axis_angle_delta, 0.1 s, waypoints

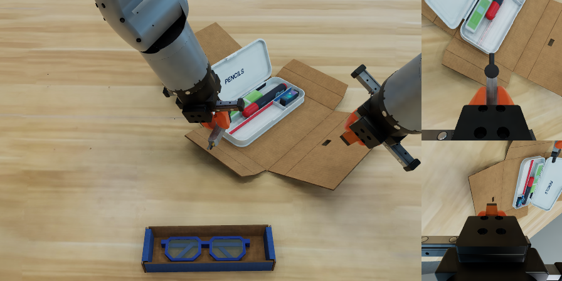R 297 -155 166, 51 8 -85, 62 66 43, 17. L 367 28 110, 24 -32 -92, -22 -94 27, 14. Camera -62 19 521, 69 4 -72, 4 -100 -1

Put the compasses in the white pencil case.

right position: -0.3 0.8 -0.2; rotation: 0.23 -0.90 -0.37 3.8; gripper: 0.0
left position: 0.0 -2.2 0.0; rotation: -0.34 0.53 0.78 4.2; gripper: 0.0
